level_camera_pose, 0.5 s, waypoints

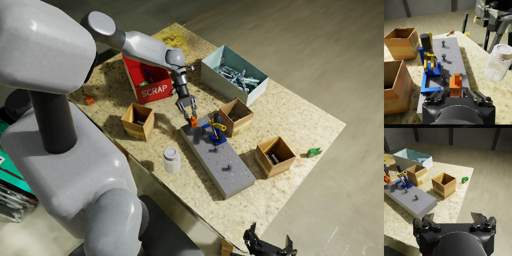R 224 798 256, 32 58 74, 92 -1 -39, 89. L 7 956 767, 31 63 -71, -91 0 -40, 27. Camera 1045, 0 79 61, 100 0 0
R556700314532558574592499461089 L502739442531563429409500460027

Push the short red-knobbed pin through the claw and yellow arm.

L518739446539563433414500450000
